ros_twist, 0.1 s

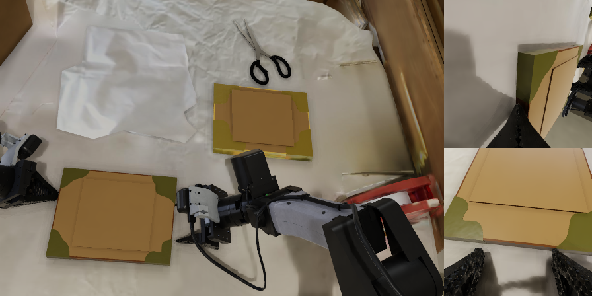R 252 -87 14, 2 78 -62, 100 -2 1, 71. L 316 161 14, -3 -76 -65, -4 -65 76, 0. Camera 5 -12 857, 43 -18 -89, -8 -98 16

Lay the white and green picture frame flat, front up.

right_twist: {linear: {x: 0.004, y: 0.006, z: 0.042}, angular: {x: 0.13, y: -0.23, z: 0.10}}
right_gripper: {position: 0.070}
left_twist: {linear: {x: 0.000, y: 0.000, z: 0.000}, angular: {x: 0.00, y: 0.00, z: 0.00}}
left_gripper: {position: 0.000}
